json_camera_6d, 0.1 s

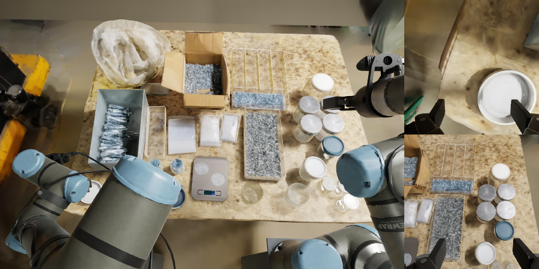R 380 -76 705, 1 -2 100, 100 1 -1, 88. L -467 220 964, -1 45 89, 95 -29 16, 88. Camera 1003, 1 -45 -89
{"right": {"position": [0.380, -0.076, 0.705], "rotation": [0.007, -1.000, -0.018, 1.000, 0.007, -0.009], "gripper": 0.088}, "left": {"position": [-0.467, 0.220, 0.964], "rotation": [-0.327, -0.844, 0.426, 0.945, -0.287, 0.157], "gripper": 0.088}}

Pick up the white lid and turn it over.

{"right": {"position": [0.380, -0.076, 0.705], "rotation": [0.007, -1.000, -0.018, 1.000, 0.007, -0.009], "gripper": 0.088}, "left": {"position": [-0.468, 0.220, 0.964], "rotation": [-0.328, -0.843, 0.427, 0.945, -0.287, 0.159], "gripper": 0.083}}
